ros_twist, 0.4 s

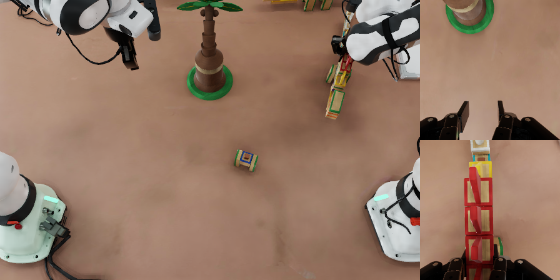R 451 -420 104, 11 -4 -99, -31 -95 0, 32. L 337 216 264, 0 0 -100, -98 -20 0, 42. Camera -236 -6 1048, 40 2 -92, 0 -100 -2

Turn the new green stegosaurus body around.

right_twist: {linear: {x: 0.005, y: 0.001, z: 0.000}, angular: {x: 0.00, y: -0.02, z: 0.00}}
right_gripper: {position: 0.000}
left_twist: {linear: {x: 0.000, y: 0.000, z: 0.000}, angular: {x: 0.00, y: 0.00, z: 0.00}}
left_gripper: {position: 0.042}
